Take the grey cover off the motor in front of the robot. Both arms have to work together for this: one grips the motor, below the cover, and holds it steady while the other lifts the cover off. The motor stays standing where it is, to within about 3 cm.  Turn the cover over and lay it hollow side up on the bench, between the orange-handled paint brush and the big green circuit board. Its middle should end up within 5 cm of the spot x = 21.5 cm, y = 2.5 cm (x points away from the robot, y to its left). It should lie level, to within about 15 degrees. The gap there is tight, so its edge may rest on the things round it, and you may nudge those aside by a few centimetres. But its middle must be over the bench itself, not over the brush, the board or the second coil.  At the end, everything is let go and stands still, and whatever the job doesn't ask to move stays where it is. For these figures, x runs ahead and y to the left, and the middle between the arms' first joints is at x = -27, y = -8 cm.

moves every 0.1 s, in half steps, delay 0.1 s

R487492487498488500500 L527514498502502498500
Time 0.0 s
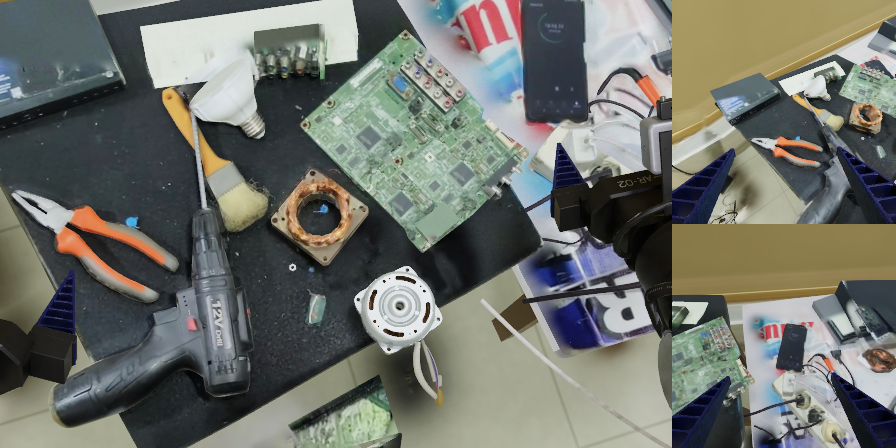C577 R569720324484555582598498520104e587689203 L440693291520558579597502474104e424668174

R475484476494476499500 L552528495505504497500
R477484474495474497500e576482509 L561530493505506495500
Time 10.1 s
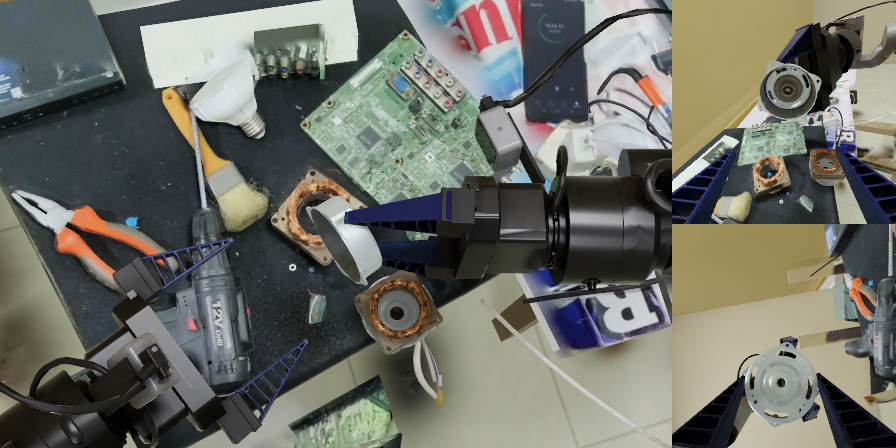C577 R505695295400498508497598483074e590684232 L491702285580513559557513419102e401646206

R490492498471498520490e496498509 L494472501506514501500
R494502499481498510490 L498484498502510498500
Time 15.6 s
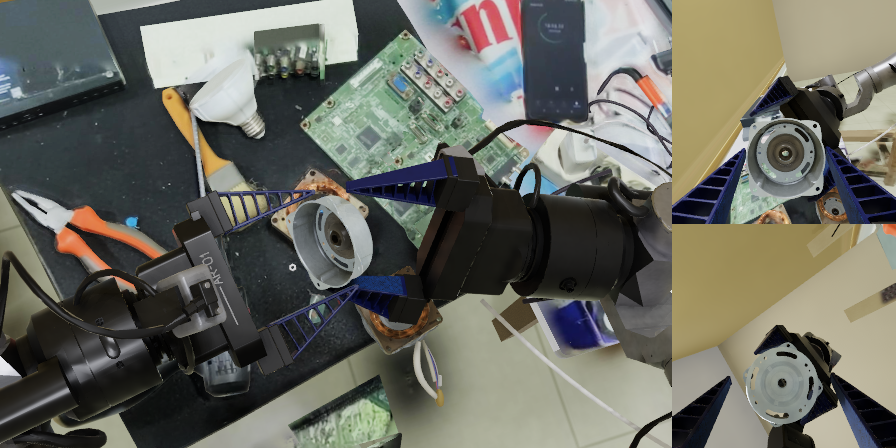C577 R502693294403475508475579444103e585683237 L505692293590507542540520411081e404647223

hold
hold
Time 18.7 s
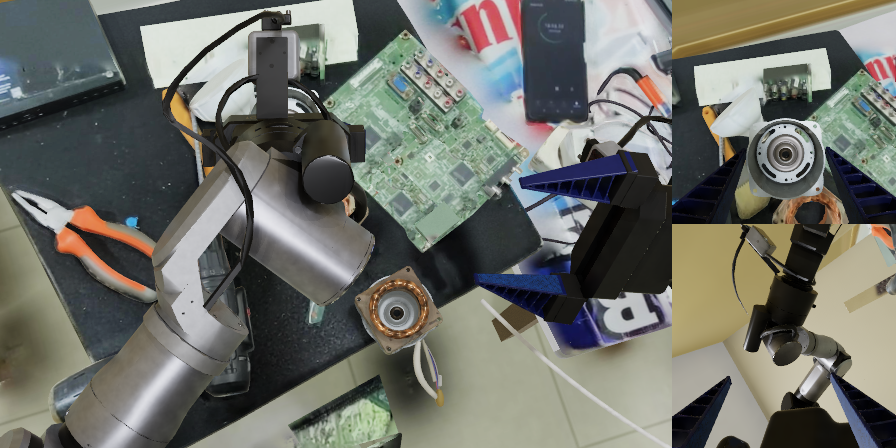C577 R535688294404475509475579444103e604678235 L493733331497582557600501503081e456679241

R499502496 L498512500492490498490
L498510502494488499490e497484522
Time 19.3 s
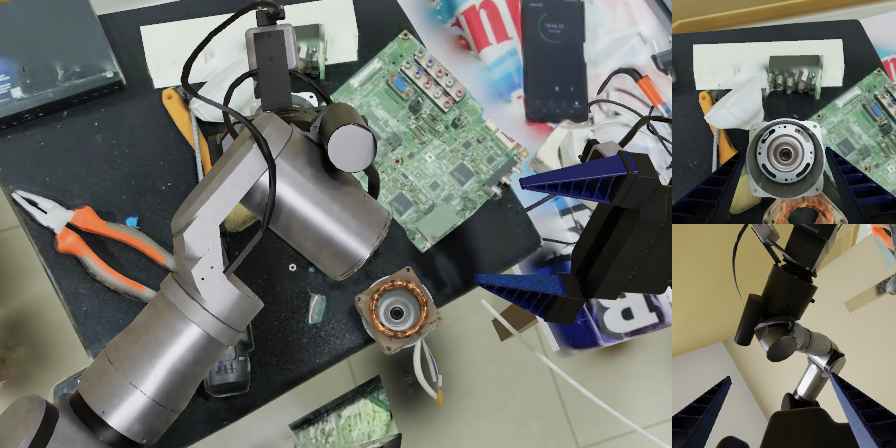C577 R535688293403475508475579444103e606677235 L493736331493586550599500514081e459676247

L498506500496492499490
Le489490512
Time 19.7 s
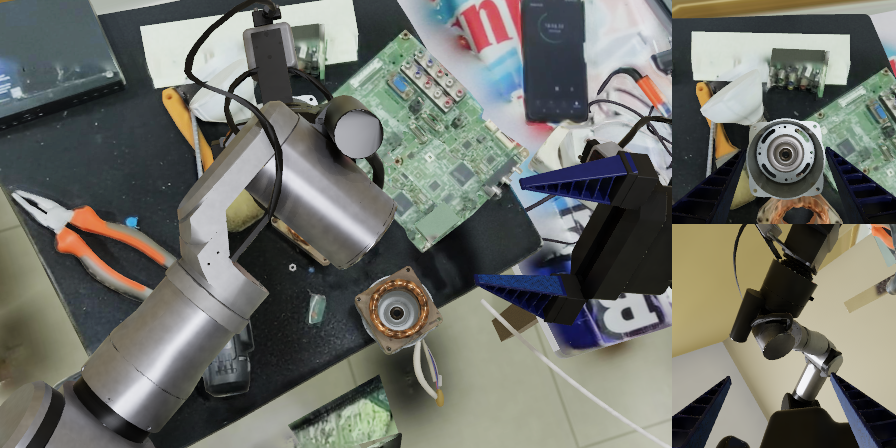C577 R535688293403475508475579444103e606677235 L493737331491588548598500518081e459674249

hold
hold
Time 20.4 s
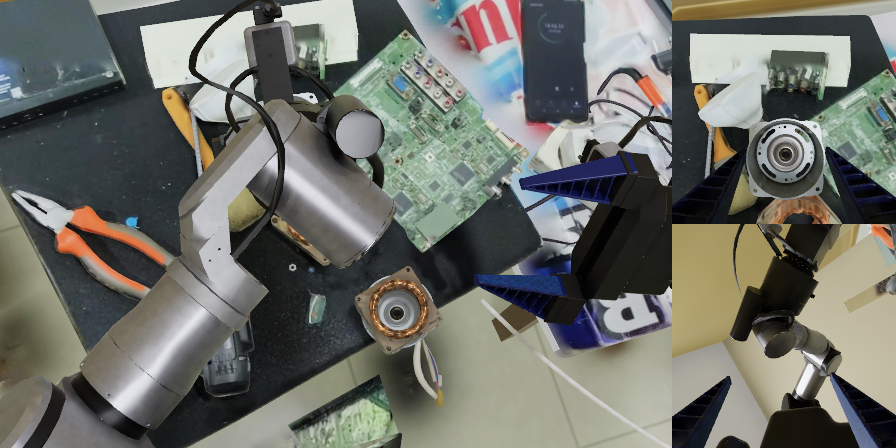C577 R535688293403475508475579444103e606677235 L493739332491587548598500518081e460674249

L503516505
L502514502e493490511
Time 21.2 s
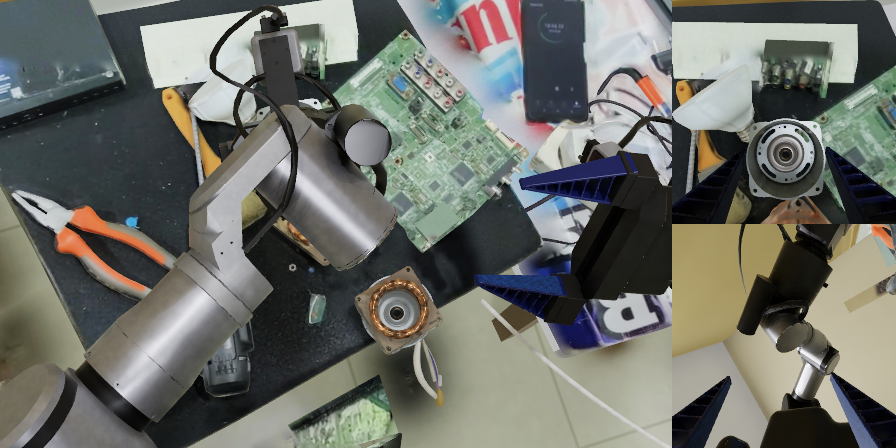C577 R535688293403475508475579444103e606677235 L494745333491587548598500518081e460672251

L498508500e492490508
L496502501
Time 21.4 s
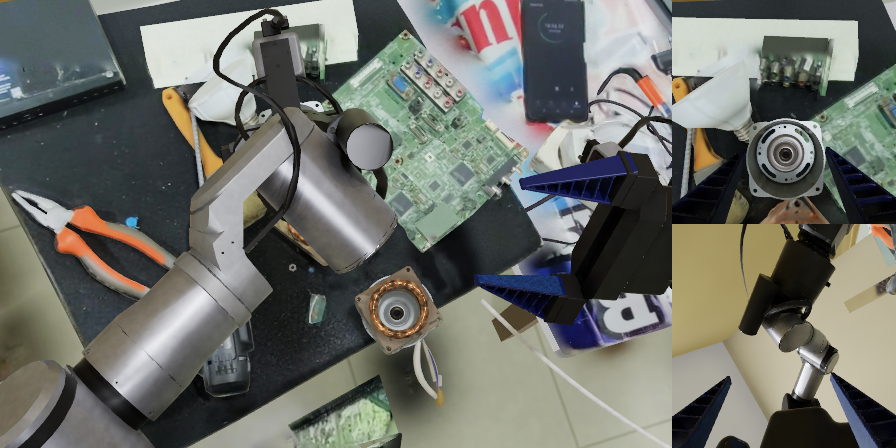C577 R535688293403475508475579444103e606677235 L494746332492588548598499518081e460672251

L500502500
hold
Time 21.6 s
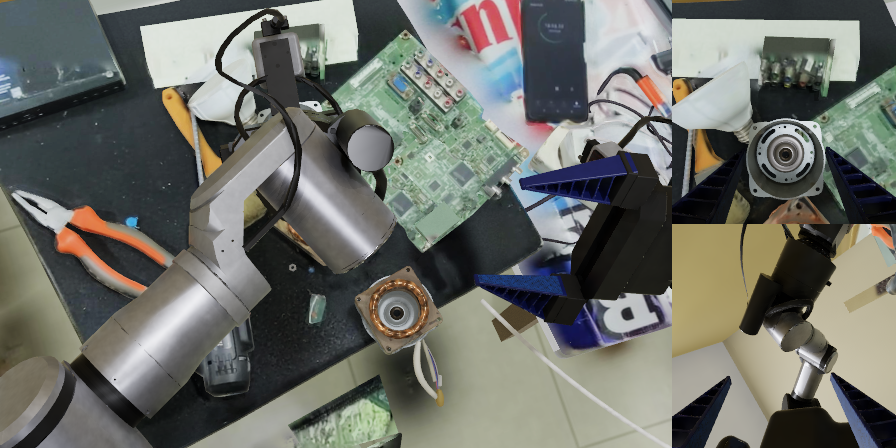C577 R535688293403475508475579444103e606677235 L494746332491587548598500518081e459671252

hold
hold
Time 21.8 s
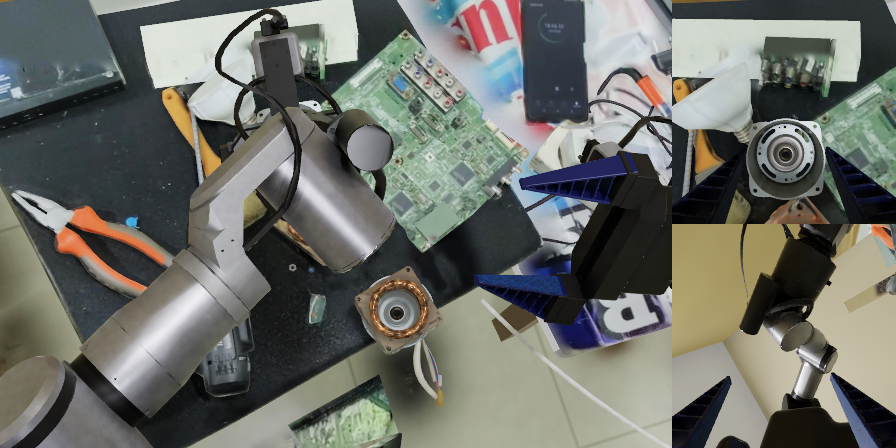C577 R535688293403475508475579444103e606677235 L494746333491587548598500518081e459671252

hold
L500500500500500500514
L500500500500500500514
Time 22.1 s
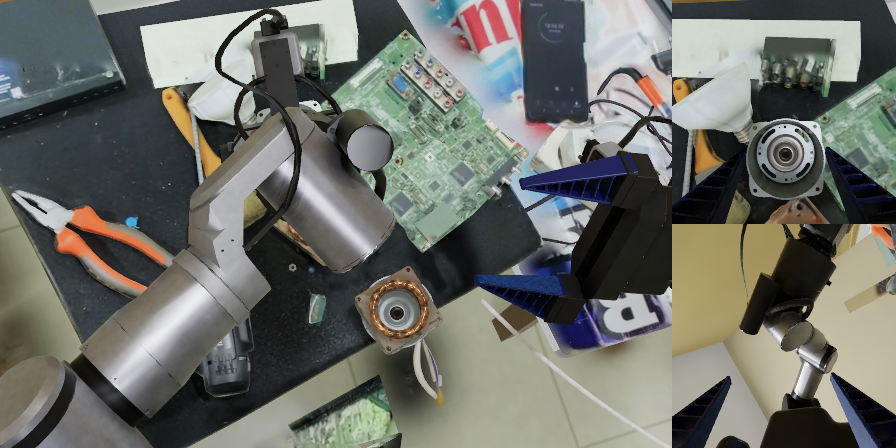C577 R535688293403475508475579444103e606677235 L494746333491587548598500518082e459671252

L500500500500500500511
hold
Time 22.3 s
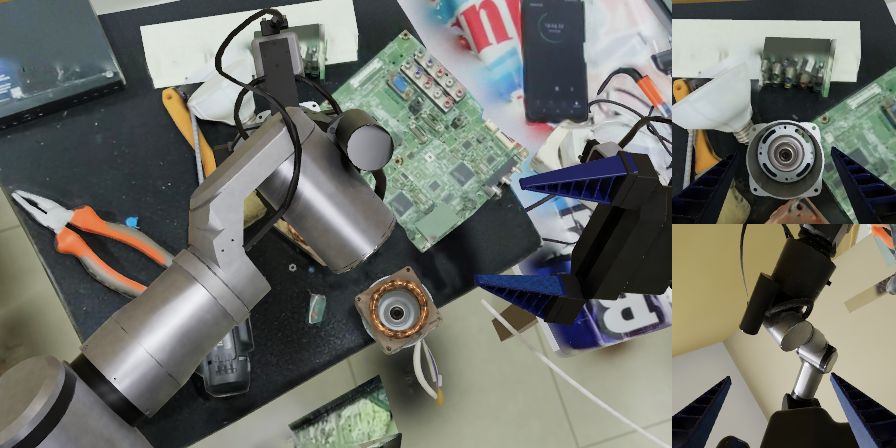C577 R535688293403475508475579444103e606677235 L494746333491587548598500518093e459671252

hold
hold
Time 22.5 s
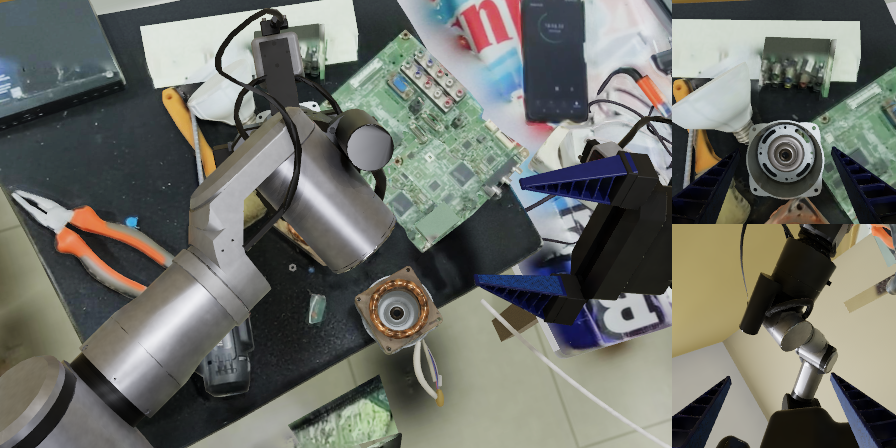C577 R535688293403475508475579444103e606677235 L494746333491587548598500518093e459671252

hold
L500478500
L500456500
L499438504
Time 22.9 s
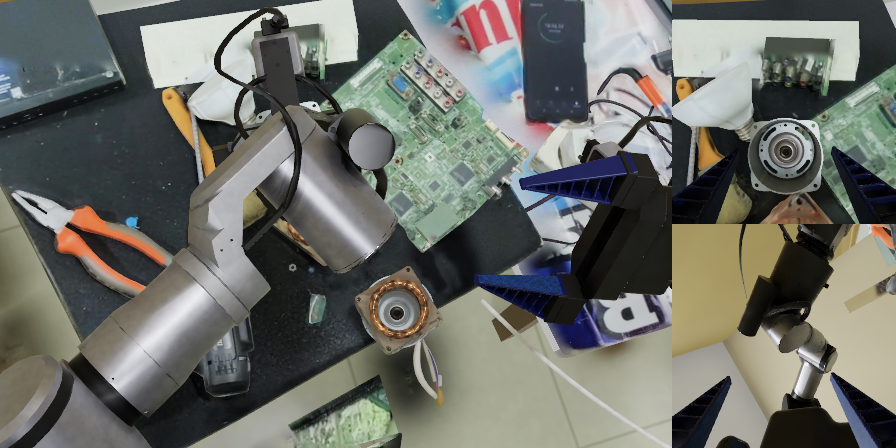C577 R535688293403475508475579444103e606677235 L494742332491588547598500518093e458671252

L500432502
L501436504
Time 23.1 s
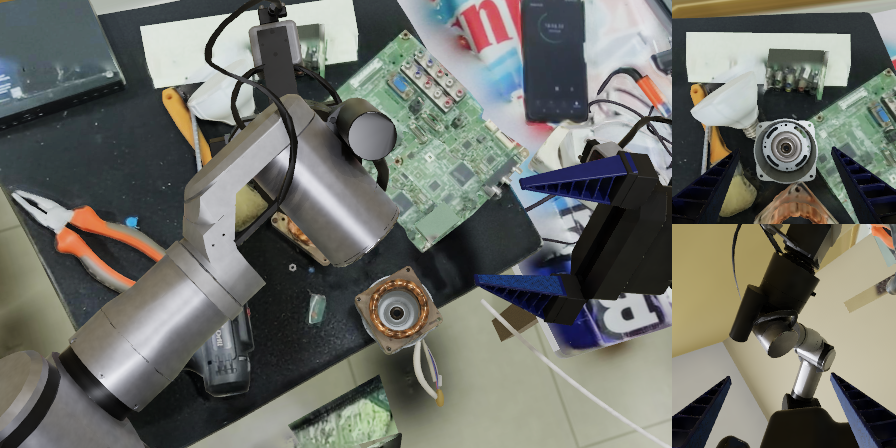C577 R535688293403475508475579444103e606677235 L494736332491588547598500519093e457669253

L501444504
L500468502
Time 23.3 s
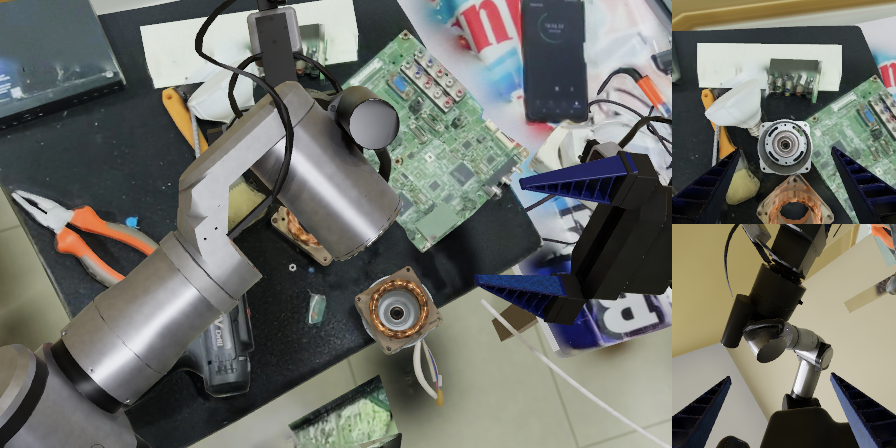C577 R535688293403475508475579444103e606677235 L494731332491588547598500518093e456669254

L500490502
hold
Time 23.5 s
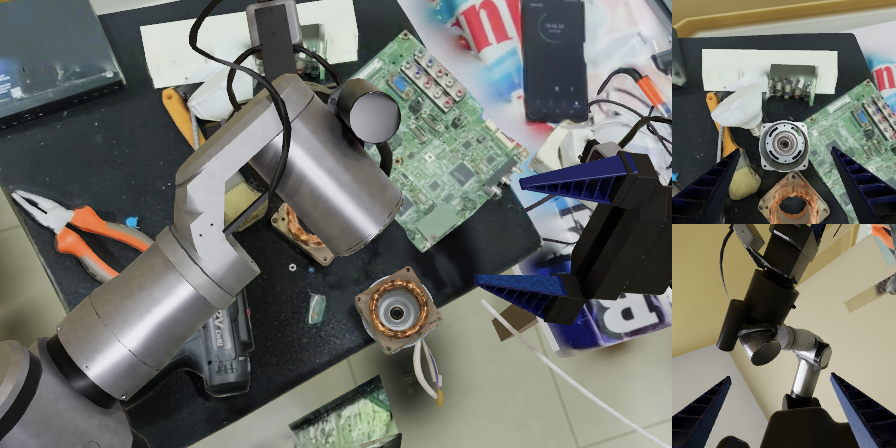C577 R535688293403475508475579444103e606677235 L494729333491587548598500518093e455668255

hold
hold
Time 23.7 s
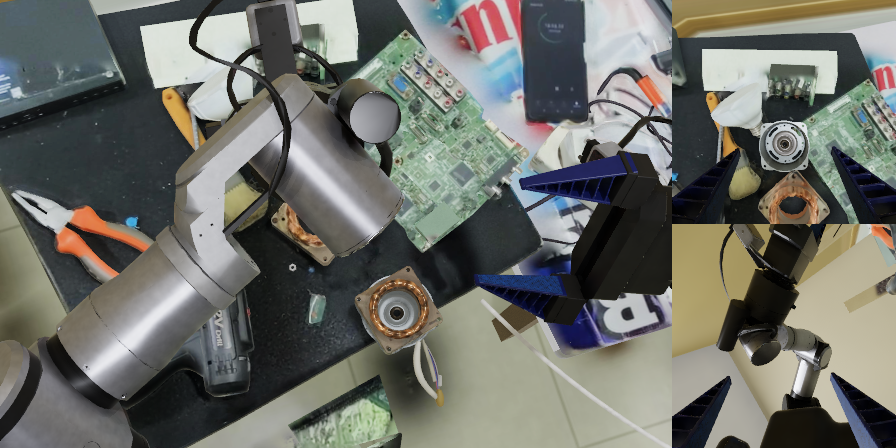C577 R535688293403475508475579444103e606677235 L494729333491587548598500518093e455668255

hold
hold
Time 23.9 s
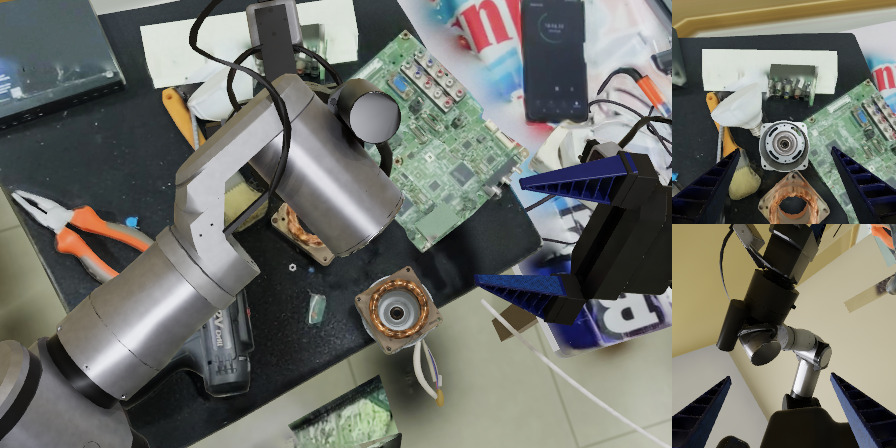C577 R535688293403475508475579444103e606677235 L494729333491587548598500518093e455668255

hold
hold
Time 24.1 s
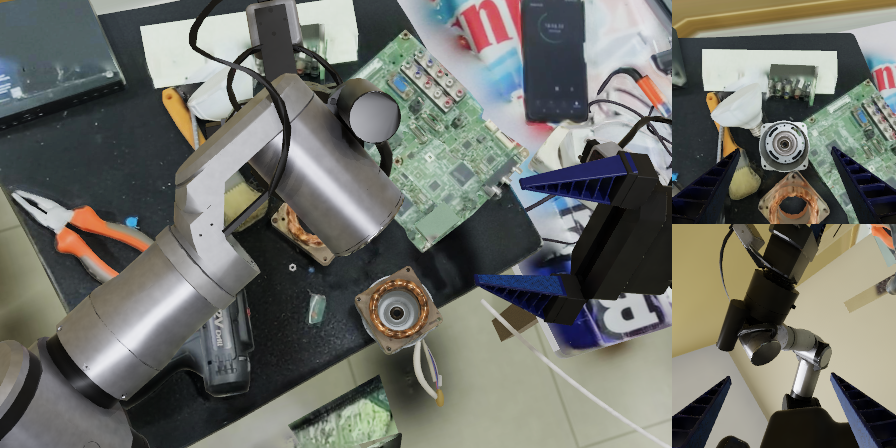C577 R535688293403475508475579444103e606677235 L494729333491587548598500518093e455668255

hold
hold
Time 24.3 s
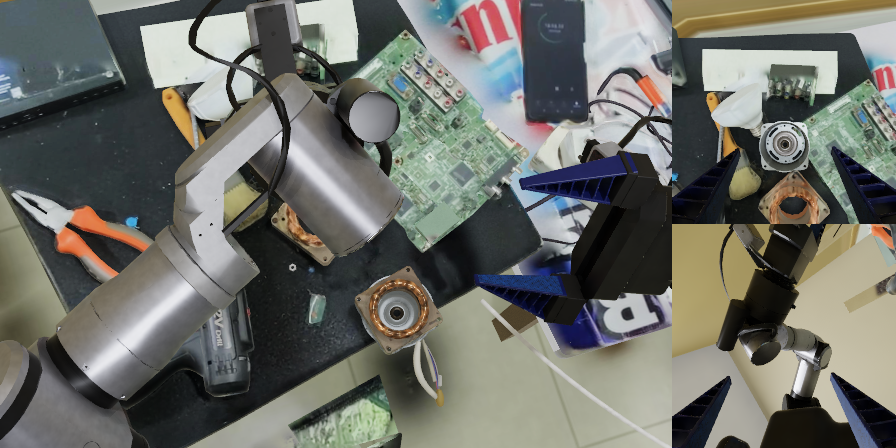C577 R535688293403475508475579444103e606677235 L494729333491587548598500518093e455668255

hold
hold
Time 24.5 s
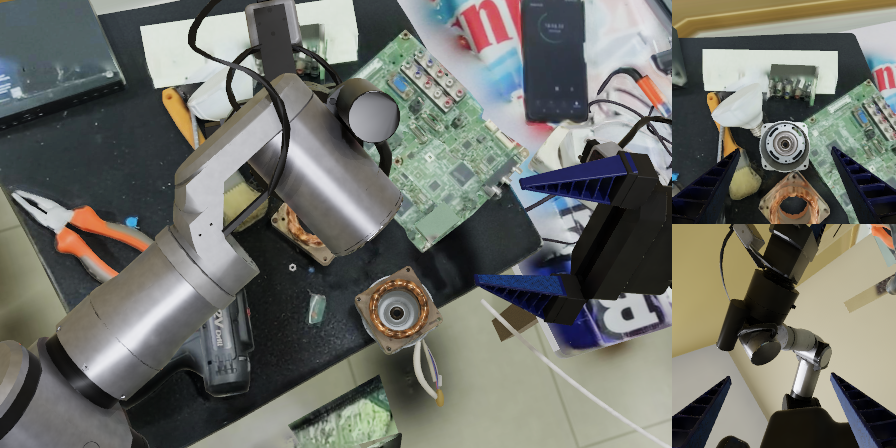C577 R535688293403475508475579444103e606677235 L494729333491587548598500518093e455668255

hold
hold
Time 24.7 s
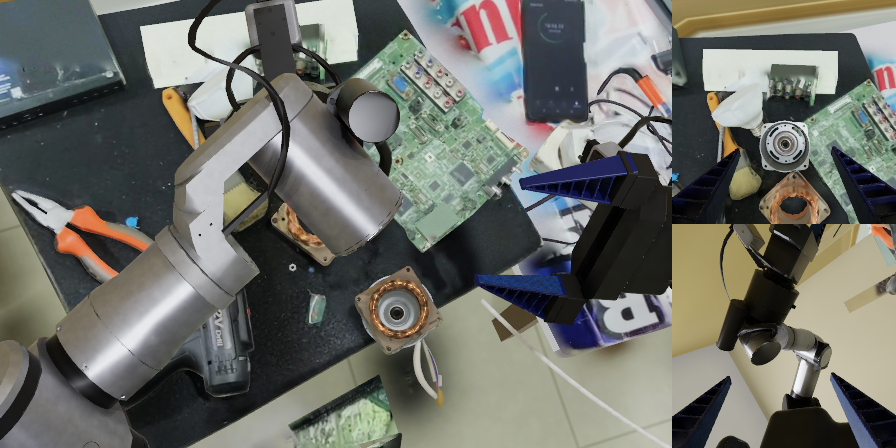C577 R535688293403475508475579444103e606677235 L494729333491587548598500518093e455668255

done
